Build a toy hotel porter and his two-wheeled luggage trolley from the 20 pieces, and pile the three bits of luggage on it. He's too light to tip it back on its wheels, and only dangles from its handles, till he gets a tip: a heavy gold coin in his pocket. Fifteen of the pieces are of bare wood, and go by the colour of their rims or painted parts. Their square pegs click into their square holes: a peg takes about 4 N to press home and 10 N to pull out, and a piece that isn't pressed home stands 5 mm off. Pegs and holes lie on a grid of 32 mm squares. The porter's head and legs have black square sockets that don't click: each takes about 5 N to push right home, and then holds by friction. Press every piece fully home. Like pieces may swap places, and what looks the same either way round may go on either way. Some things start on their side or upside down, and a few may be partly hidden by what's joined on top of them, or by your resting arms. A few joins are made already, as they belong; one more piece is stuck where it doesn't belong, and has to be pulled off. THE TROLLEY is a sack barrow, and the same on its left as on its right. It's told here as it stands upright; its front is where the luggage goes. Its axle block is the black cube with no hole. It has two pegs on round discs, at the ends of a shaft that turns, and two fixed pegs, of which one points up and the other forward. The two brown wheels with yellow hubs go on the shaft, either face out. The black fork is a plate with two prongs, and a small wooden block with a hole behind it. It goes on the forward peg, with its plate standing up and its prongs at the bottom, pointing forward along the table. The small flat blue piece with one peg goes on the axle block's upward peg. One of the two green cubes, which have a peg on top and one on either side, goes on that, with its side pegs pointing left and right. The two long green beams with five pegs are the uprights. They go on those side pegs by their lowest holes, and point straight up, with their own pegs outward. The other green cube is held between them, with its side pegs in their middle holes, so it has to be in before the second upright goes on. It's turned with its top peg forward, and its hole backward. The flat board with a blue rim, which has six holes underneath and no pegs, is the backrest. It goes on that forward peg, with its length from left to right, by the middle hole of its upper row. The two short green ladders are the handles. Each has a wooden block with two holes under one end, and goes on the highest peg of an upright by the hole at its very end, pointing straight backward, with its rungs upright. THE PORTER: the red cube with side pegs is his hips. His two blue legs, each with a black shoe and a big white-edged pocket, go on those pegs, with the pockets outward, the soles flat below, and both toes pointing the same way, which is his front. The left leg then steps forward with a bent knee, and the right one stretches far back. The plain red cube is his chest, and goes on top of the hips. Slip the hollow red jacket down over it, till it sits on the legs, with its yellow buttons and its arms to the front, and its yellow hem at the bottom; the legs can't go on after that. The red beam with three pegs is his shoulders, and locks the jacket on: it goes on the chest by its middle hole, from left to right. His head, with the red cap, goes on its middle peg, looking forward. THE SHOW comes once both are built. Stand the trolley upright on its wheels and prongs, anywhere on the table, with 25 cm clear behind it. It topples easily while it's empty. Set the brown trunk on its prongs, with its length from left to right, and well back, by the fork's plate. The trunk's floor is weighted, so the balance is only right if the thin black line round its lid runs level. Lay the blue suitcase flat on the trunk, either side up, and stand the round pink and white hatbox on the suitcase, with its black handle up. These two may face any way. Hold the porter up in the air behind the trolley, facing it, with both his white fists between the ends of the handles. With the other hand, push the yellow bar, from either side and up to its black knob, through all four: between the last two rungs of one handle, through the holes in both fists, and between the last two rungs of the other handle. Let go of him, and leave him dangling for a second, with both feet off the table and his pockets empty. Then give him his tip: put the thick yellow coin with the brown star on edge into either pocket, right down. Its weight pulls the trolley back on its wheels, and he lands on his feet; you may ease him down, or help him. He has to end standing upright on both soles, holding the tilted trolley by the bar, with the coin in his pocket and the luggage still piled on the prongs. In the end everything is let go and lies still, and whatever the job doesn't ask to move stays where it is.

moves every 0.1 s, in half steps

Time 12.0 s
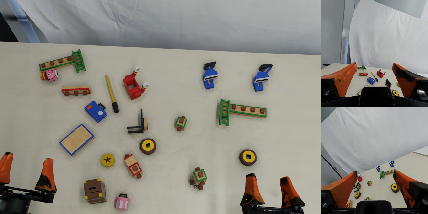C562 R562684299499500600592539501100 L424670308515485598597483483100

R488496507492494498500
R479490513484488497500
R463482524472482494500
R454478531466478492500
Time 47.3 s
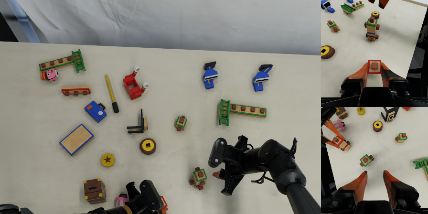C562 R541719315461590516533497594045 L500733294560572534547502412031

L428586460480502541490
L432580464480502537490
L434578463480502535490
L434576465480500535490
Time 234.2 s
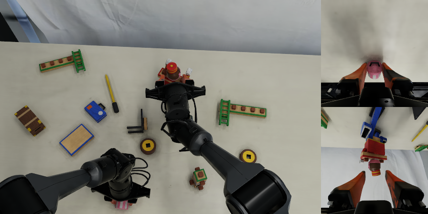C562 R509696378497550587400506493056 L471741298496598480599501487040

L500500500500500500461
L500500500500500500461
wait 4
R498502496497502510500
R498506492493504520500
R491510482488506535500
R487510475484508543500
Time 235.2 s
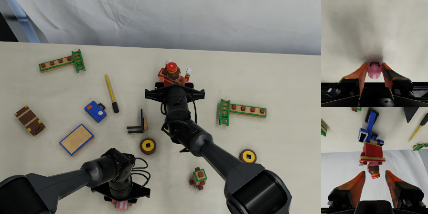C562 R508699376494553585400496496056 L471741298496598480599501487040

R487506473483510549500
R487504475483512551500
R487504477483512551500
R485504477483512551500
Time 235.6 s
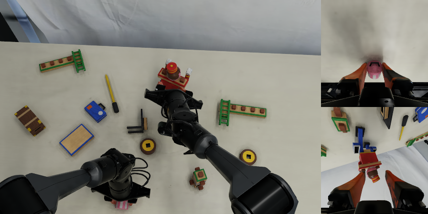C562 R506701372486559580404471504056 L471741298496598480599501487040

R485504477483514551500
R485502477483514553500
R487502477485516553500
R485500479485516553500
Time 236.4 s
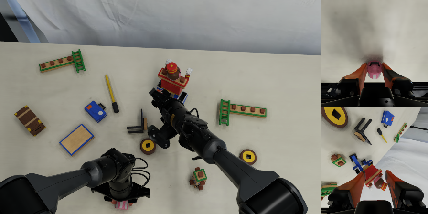C562 R502705364469563571433433531056 L471741298496598480599501487040

R489496487485520551500
R491496486485522551500
R491494488485522551500
R493490490487524551500
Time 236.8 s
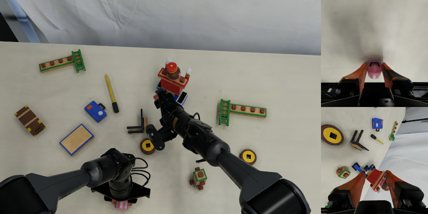C562 R501708361463562569454423545056 L471741298496598480599501487040

R496490494487524551500
R498488494489526551500
R502488498489526549500
R504488500488526547500
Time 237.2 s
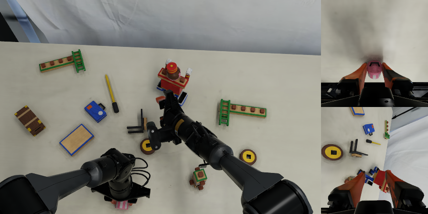C562 R501709359458559569481420557056 L471741298496598480599501487040

R508486504488528547500
R510484503490528547500
R514484507491530549500
R517484509491532549500
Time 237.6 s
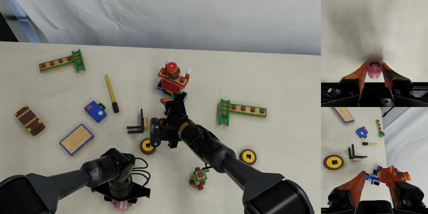C562 R502711358456556571508424565056 L471741298496598480599501487040

R521484509491534549500 L500480498
R523484511492534546500 L500458496
R525484511494532542500 L501436480
R527484513496528536500 L502418466502500498490
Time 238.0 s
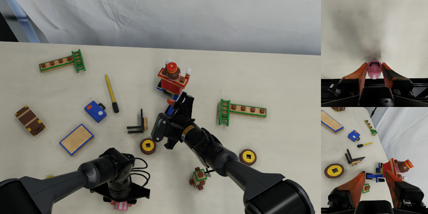C562 R505712358458552574534433566056 L471736296496598479599501487040

R527484513498526532500 L504414460
R529486512498528532500 L527430489507498486490
R533488512496530534500 L551448521511496473490
R531488512498526530500 L554462535512496471490
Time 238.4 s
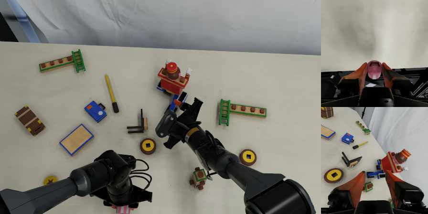C562 R509713358461550577552443563056 L475727293502598481599495487040

R533490512500526528500 L561468551516498469490
R533492510500526528500 L564470567518496467490
R535494510500528528500 L566472577520496465490
R539498510500528528500 L563474583520494467490
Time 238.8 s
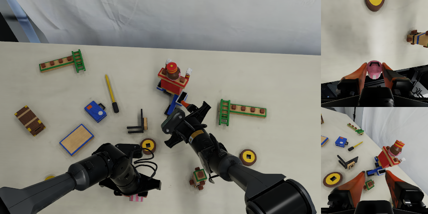C562 R513714358465547581567452557056 L484724302519598490597480488040

R543500510499530526500 L559476585522494469490
R545502510497530526500 L555474587522494469490
R547506510497530524500 L549472592524492471490
R548508507499530522500 L545470596527492473490
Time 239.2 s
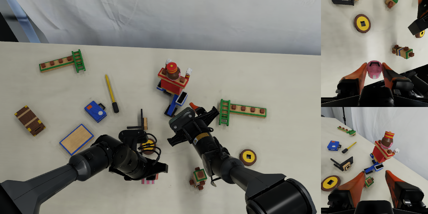C562 R518716358472546584580463548056 L491722314534594501594467488040

R548510507499530522500 L541468598527492475490
R538504506501524516500 L530472575521494481490
R540504506501524516500 L522472575521492483490
R544508504501526516500 L520470583523490483490
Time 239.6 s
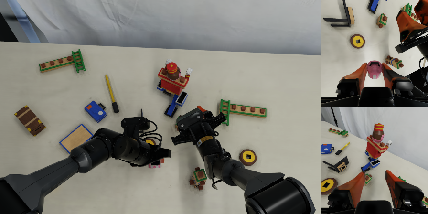C562 R523718357478546586588471538056 L496720326542590512590459488040

R550512503501530518500 L521466597527488481490
R542508504501524514500 L516468579523490483490
R546508502501524514493 L510468582523490485490
R550510499501526514493 L507466588525488487490
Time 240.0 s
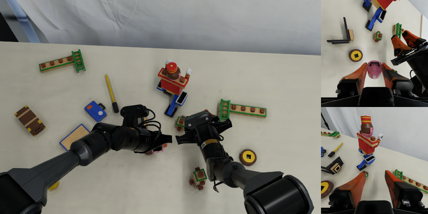C562 R529721356485547587594479527052 L497718337548585523588454488040

R556514497501530516500 L503464600529486486490
R548510499503526512500 L502466582525488489490
R550510497503526512500 L494466582525488489490
R556512493503528510500 L491464589526486491490
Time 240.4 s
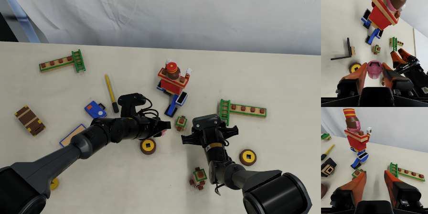C562 R535724355494548587598485515050 L497716349550579536586451487040

R564516491501532512500 L485462599530484490490
R552512493503528510500 L488464583526486491490
R552510491502526508500 L480464581526486493490
R555512489502528506500 L475464585526484495490
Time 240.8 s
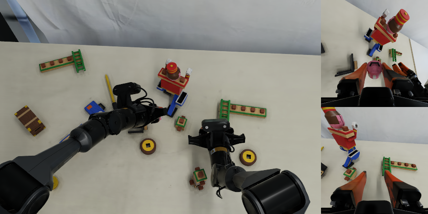C562 R542727353503549587600490502050 L495713361549572548586450488040

R559514485502530508500 L467462594528482497490
R551510489502524506500 L472466578524484497490
R540508500504518504500 L468466576524484497490
R531508510504512502500 L462464578526482499490
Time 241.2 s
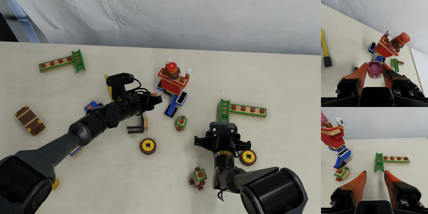C562 R547730351511551585599494491050 L490711372545566560586451490040

R529508516504510500500 L453462589528480500490
R523502517506508500500 L460466572522482499490
R515492515508506500500 L454466571522482501490
R507486516508504500500 L450466571524480503490
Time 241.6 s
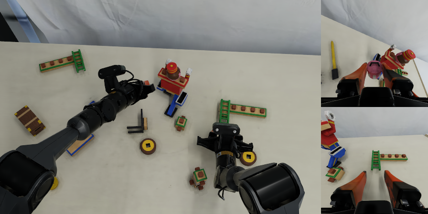C562 R550733351514552584599493488050 L483710382538561570588452493040

R507484514508502500500 L440464579526478505490
R507486514508502500500 L449464565522482503490
R507486512508504500500 L445466561520480505490
R505488512506502500500 L439468561520478505490
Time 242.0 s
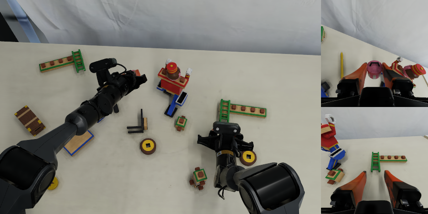C562 R550732352514550585599494487050 L475708391529555578590456498040

R502492508 L428468568523476509490
R502498504 L439470555520480505490
L435470552518480507490
L431470552519478509490
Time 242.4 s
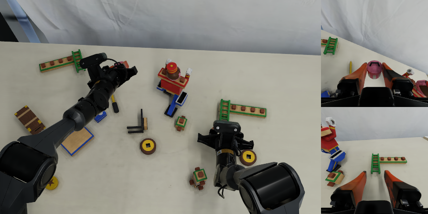C562 R550731353514549586599494487050 L465708398518550585591460504040

L421472556521476513490
L434472546517478509490
L430474540517478509490
L424476538515476509490
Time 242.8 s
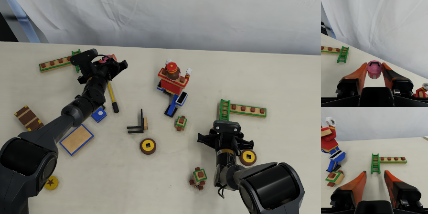C562 R550731353514549586599494487050 L455708404505545589593465512040

L412476543517474511490
L428476536513478509490
L424478530513478511490
L419480528511476513490
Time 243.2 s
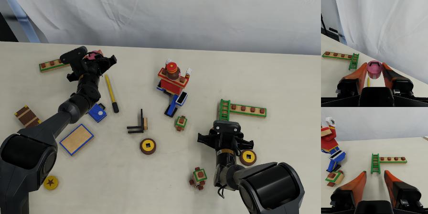C562 R550731353514549586599494487050 L443708409492541591593470522040

L407482529513472515490
L427480524511478511490
L423484518509476512490
L419484516509476514490
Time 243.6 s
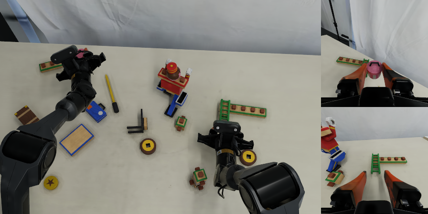C562 R550731353514549586599494487050 L431710411477538590592477533040

L407488515507472516490
L427484512507478512490
L426486508505476512490
L422488504505476514490
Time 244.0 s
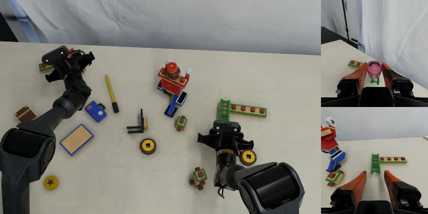C562 R550731353514549586599494487050 L420711412464536586588484544040

L408492503505472518490
L428490504505478512490
L428490498503478512490
L424492494501476514490
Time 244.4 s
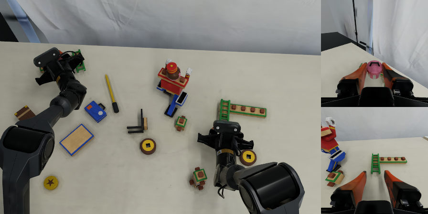C562 R550731353514549586599494487050 L408714411451534580583491555040

L411494491501472516490
L413512489499472516490
L419528486499474516490
L431534488499476514490
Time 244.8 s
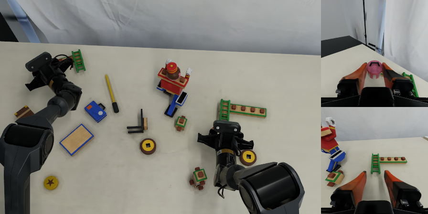C562 R550731353514549586599494487050 L396720408437532571575501566040

L456538494502484508490
L476532501504492504490
L488524507508496502490
L493514510508500502490
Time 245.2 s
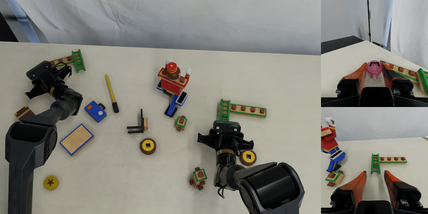C562 R550731353514549586599494487050 L392730406433532567572505569040

L495504512510500501490
L497498512510500501490
L497494512508500502490
L497492512508500502490
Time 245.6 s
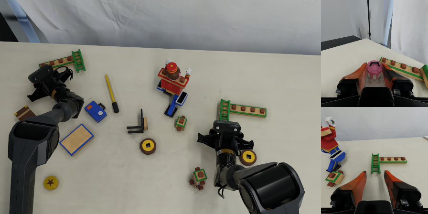C562 R550731353514549586599494487050 L392734406433532567572504569040

L497492512508500502490
L497492512508500502490
L497492512508500502490
L497486512508500502490
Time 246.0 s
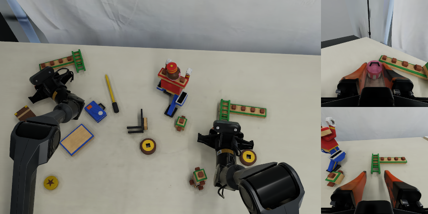C562 R550731353514549586599494487050 L392737406433533567572504569040

L497480512510500503490
L497476512510500503490
L497474512508500502490
L499476512508500502490
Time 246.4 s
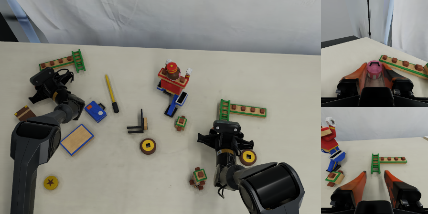C562 R550731353514549586599494487050 L392737406433531567572504569040

L499476512508500502490
L498480508506500502490
L498486504
L498490502
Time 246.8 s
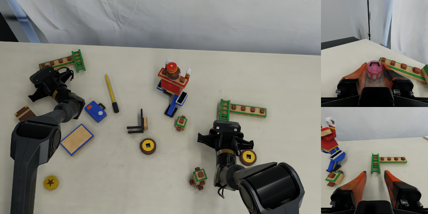C562 R550731353514549586599494487050 L392735407433529568572503569040

L498492502
L498494502
L498494500
L498496500
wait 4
L498504498
L496510496500500498490
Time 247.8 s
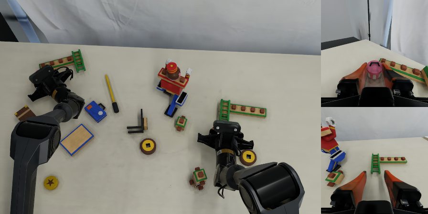C562 R550731353514549586599494487050 L391735408433529568572502570040

L496512496
L498516496
L500520496
L500522494
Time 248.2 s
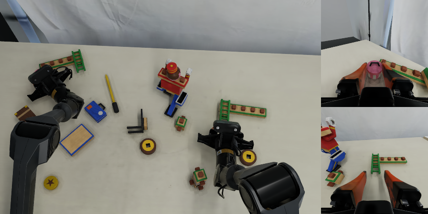C562 R550731353514549586599494487050 L391734408433528569572501570040

L500522494
L500524494
L500524494494500500490
L500524494494500500516
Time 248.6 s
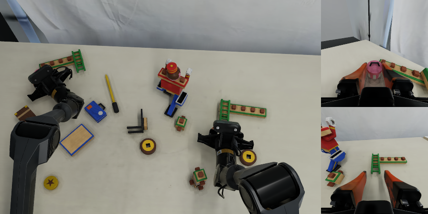C562 R550731353514549586599494487050 L391734408433528569572500570041

L500524494494500500516
L500524494494500500513
L500520494
L500514496
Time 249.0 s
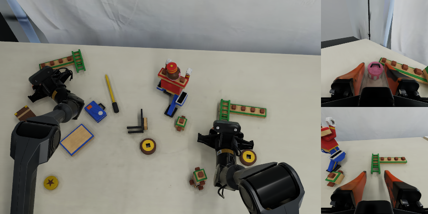C562 R550731353514549586599494487050 L391736408433529568572501570054

L500508496
L500506498
L500504498
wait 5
R497496490 L515496487
